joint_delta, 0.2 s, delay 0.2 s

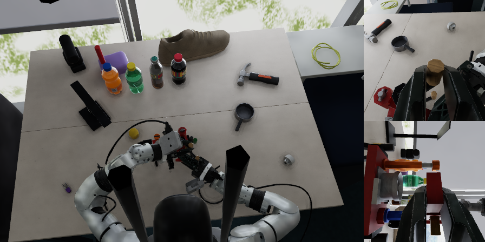R joints -34 -55 58 -26 -39 10 -12, 291 0 146, 62 79 2, -4 0 100, 12. L joints -72 54 -36 -19 -68 48 -24, 290 -30 228, 24 -89 -39, -97 -22 -11, 15. Camera -27 12 1047, 44 -3 -90, -8 -100 -1

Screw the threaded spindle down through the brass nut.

R500500500500500500500488 L512521512491477501494485
